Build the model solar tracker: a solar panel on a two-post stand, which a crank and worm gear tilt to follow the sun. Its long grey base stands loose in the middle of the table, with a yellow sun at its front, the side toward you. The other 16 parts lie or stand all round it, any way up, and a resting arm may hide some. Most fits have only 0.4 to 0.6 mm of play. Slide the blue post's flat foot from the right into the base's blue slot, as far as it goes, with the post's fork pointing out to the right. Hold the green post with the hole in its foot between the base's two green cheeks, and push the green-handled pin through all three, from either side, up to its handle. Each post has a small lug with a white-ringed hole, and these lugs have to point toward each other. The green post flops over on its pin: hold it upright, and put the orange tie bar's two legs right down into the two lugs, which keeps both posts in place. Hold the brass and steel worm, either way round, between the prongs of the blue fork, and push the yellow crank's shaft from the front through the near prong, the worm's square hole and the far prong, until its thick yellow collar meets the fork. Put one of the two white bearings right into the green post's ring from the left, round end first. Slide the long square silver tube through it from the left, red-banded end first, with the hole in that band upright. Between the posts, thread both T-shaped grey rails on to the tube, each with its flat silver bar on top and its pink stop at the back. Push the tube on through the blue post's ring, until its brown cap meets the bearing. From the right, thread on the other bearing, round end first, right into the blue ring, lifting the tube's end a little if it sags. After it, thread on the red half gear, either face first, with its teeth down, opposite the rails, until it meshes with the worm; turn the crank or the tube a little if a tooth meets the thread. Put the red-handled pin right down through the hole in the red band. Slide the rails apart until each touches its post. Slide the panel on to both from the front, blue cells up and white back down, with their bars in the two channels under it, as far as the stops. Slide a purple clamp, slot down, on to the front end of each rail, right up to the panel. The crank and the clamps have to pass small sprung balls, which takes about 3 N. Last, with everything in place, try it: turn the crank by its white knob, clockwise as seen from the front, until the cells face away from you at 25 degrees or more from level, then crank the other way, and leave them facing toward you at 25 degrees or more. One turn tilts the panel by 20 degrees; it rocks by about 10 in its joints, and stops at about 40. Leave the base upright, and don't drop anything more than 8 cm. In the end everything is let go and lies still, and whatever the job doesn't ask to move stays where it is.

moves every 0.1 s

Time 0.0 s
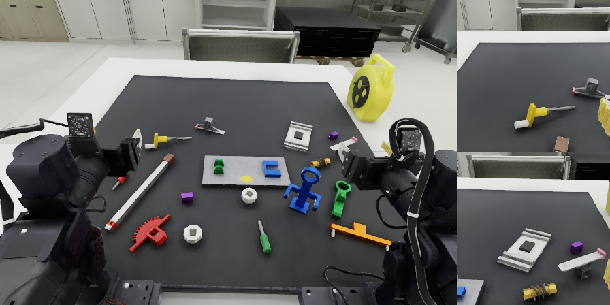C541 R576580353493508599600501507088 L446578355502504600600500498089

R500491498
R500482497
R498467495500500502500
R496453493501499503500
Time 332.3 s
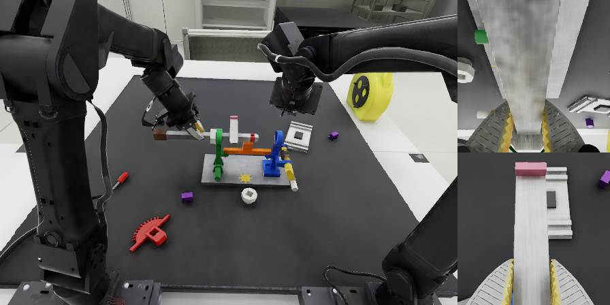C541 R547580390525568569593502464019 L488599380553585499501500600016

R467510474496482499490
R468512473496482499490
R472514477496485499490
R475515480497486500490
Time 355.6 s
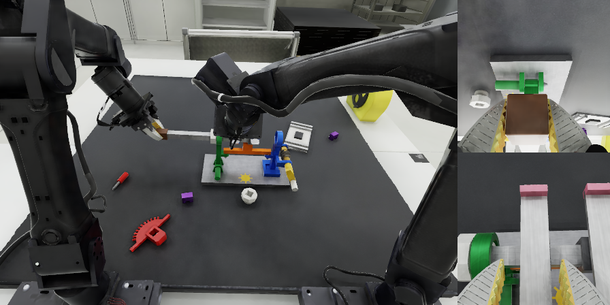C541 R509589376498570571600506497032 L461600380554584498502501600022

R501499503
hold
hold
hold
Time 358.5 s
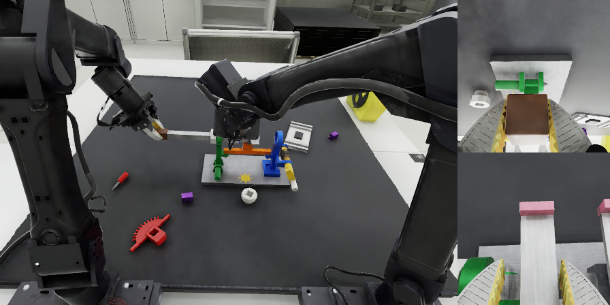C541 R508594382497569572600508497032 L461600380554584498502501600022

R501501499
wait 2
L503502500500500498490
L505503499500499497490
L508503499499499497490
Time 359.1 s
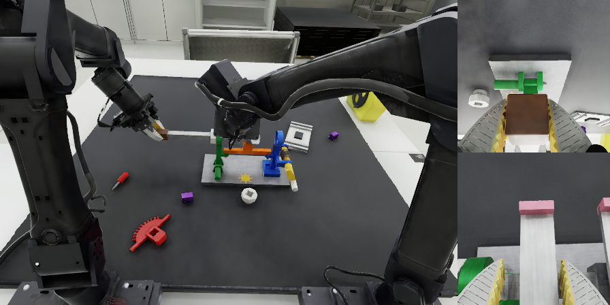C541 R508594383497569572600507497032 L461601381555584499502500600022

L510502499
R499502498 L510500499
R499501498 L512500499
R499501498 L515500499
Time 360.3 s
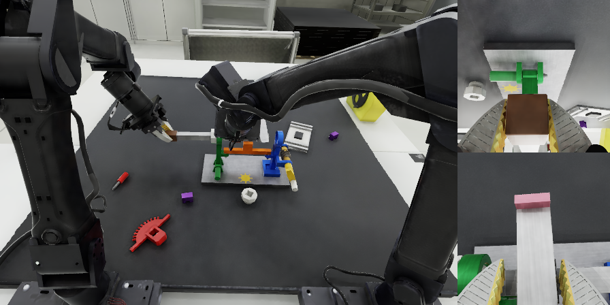C541 R509595382498569572600506496032 L467602381558582498501501600022

L514497498
L514497498
R498499500 L514497497
L514497497
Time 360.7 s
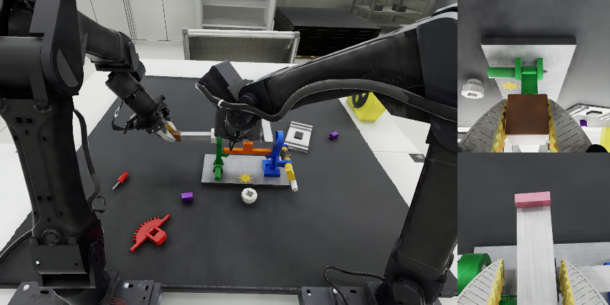C541 R509595382498569572600506496032 L470602381558582498501501600022

L513497497
L513498497
L514498497
L514497498
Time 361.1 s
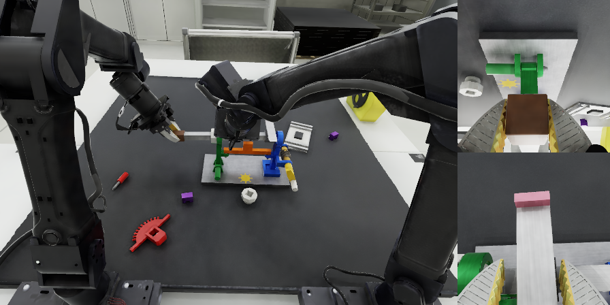C541 R509595382498569572600507497032 L473602381558582499501501600022

L514498497
L514498497
L514498497
L515498497
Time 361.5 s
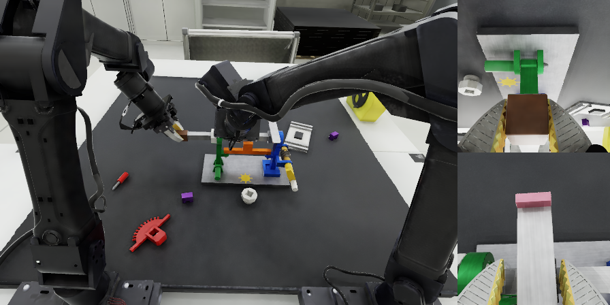C541 R508595382497570572600507497032 L475601381557582499502500600022

R501499501 L500500500500500500490
R501498501 L500500500
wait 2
L501499499499500501490
L501498499499500502490
L501497499499500503490
L500496500499500504490
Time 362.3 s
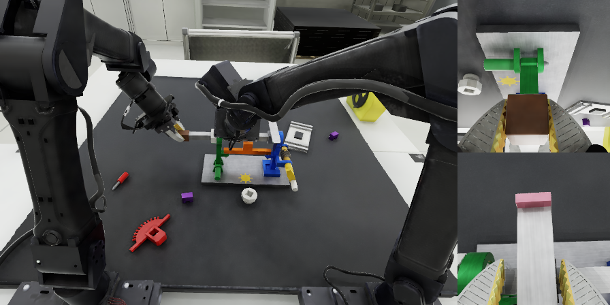C541 R508595382497570572600507497032 L475601381557582498502500600022

L502496501499500504490
L506496502500500503490
L506496502
L508497502
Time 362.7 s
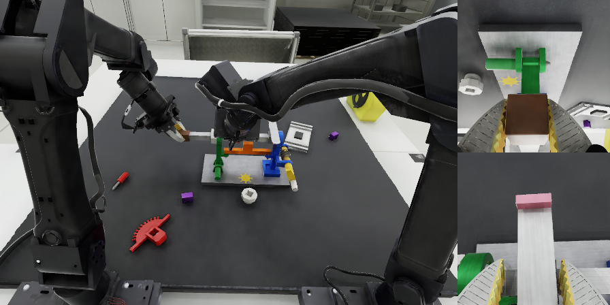C541 R508595382497570571600507497032 L476601380556583498502501600022

L510497502
L509497502
L510497502
L511497502
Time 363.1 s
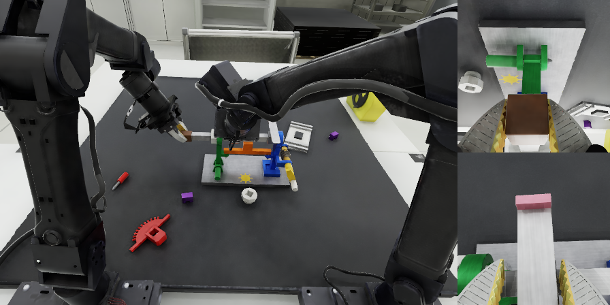C541 R508595382497570571600507497032 L477601380556583497502502600022

L510497502
L510497502
L511497502
L510497502
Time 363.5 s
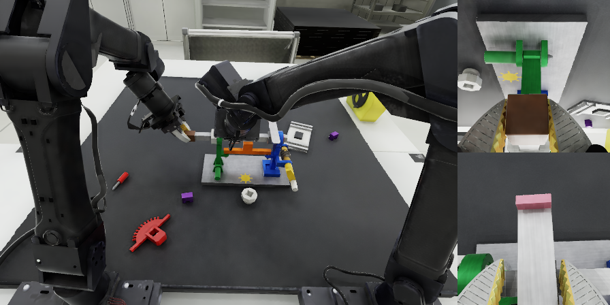C541 R509595382497570571600507497032 L480601380556583497502502600022

L511497502
L511497502
L510497502
L510497502
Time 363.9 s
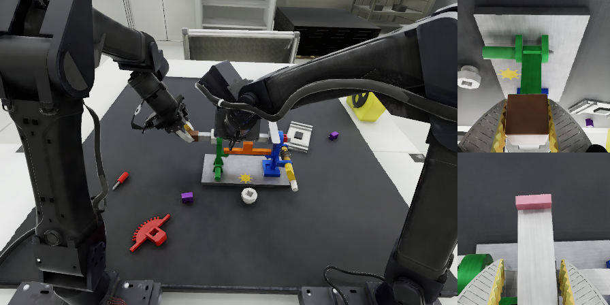C541 R509595382497570571600507497032 L482601380556583497502502600022

L511497502
L510497502
L510497501
L510498501
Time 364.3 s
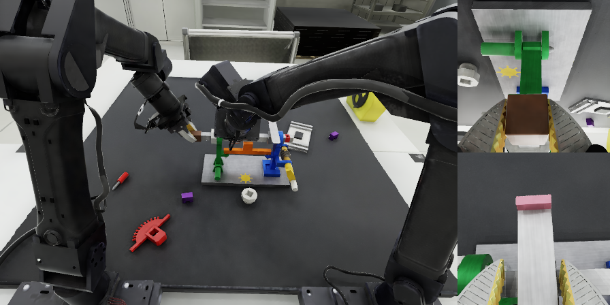C541 R509595382497570572600507497032 L484601380556583497502502600022

L512498501
L512498501
L512498501
L512498501
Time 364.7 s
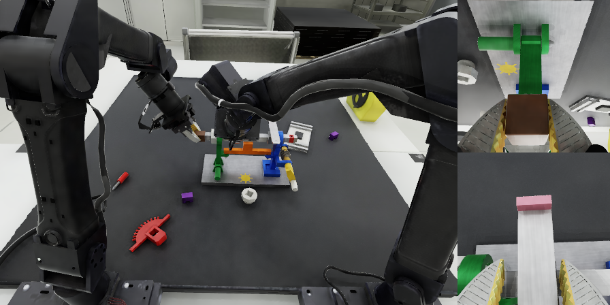C541 R509595382498570572600507497032 L486601380556583497502502600022

L512499501
L511499501
L509499501
L506499501
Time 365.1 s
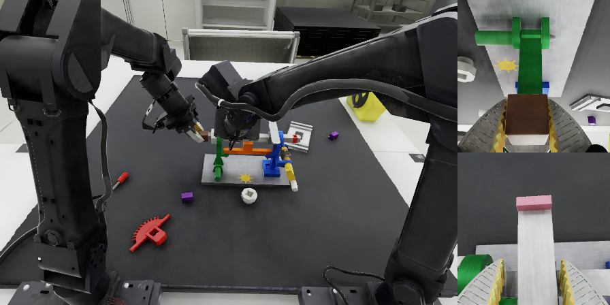C541 R509595382498570572600507497032 L488601380556583497502502600022

L505499501
L505499501
L505499501
L505499501
L503499501
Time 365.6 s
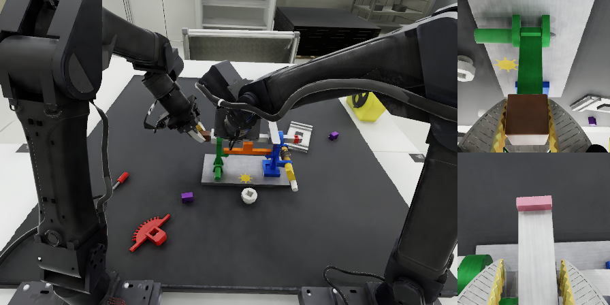C541 R509595382498570572600507497032 L489601380556583497502502600022

hold
hold
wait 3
R500495494
R499490488
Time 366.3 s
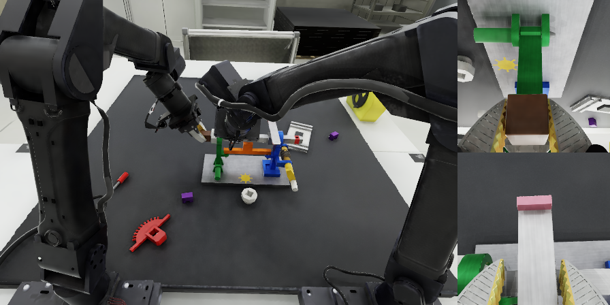C541 R509595382498570571600506497032 L490601380555584497502502600022

R501484484
R499479482
R500478483
R501480483
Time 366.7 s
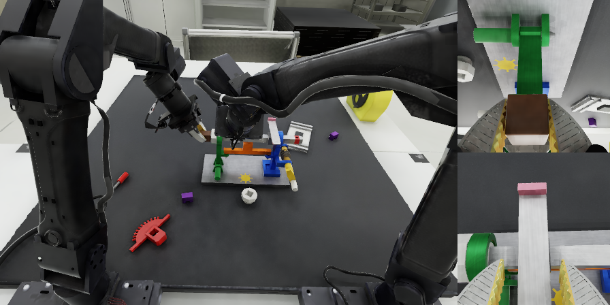C541 R509590377497571571600506497032 L490601380555584497502502600022

R500483477499502502500
R497484470497504502500
R495494464494508504510
R494503462492512506510
